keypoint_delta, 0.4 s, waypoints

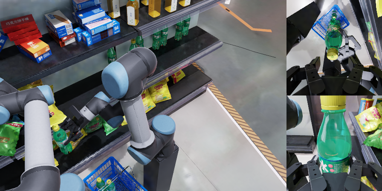R -403 1018 610, -70 38 -61, -66 0 75, 55. L -430 867 607, 43 90 5, -12 0 99, 60. Camera 1801, 0 75 66, 100 0 0

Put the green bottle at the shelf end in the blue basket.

R499502501474500530526501470 L500500500499500504501500496
